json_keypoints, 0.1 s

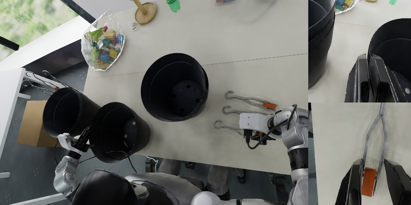R 214 -231 42, -17 47 -87, 98 -2 -20, 24. L 167 365 174, 92 -4 -38, 3 -98 18, 3. Camera 155 -204 718, 20 46 -87, 13 -89 -44
{"right": {"points": [234.6, -287.5, 146.1, 192.7, -230.6, 46.7, 236.0, -231.6, 37.7]}, "left": {"points": [56.0, 369.8, 219.0, 167.3, 353.2, 175.7, 166.7, 376.2, 171.5]}}

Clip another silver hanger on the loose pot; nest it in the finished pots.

{"right": {"points": [238.7, -281.6, 146.0, 206.5, -206.3, 57.7, 226.1, -205.1, 53.9]}, "left": {"points": [56.1, 369.9, 219.1, 167.4, 354.9, 175.6, 166.9, 374.6, 172.0]}}
